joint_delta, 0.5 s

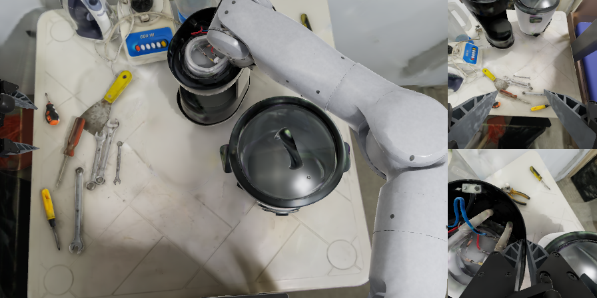R joints -3 -74 -4 -64 166 10 -82, 548 -64 261, 19 -11 -97, -51 -86 0, 3. L joints 137 33 -105 -73 -60 -13 -68, 415 365 298, 4 -47 -88, -100 -8 0, 82. Camera 95 10 1150, 29 -2 -96, -6 -100 0

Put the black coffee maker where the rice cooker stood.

R504500501397500472488497 L500500500500500500500501
